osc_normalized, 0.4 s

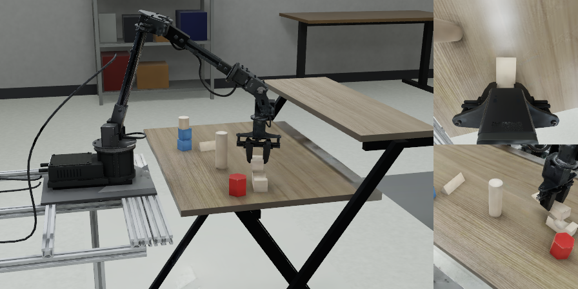R 323 -73 59, -1 1 -100, 96 -28 -2, 28. Camera -15 -1299 494, 18 93 -30, 98 -19 0

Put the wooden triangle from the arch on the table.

[0.075, 0.356, 0.004, 0.000, 0.000, -0.006, 1.00]
